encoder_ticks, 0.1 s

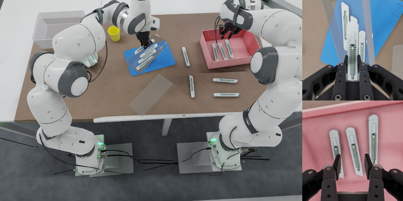R joints -16 16 11 -105 -4 118 0, 612 -459 111, -3 -1 -100, -3 -100 1, 42. L joints -17 20 -23 -96 10 115 12, 553 52 133, 3 0 -100, -79 -62 -2, 22. Camera -156 20 1026, 37 0 -93, -4 -100 -2
1863,2225,2172,855,2003,3389,2046,42,1850,2276,1787,961,2161,3361,2184,22

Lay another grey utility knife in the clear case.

1838,2264,2162,886,1997,3410,1958,41,1834,2342,1789,1006,2175,3363,2158,1
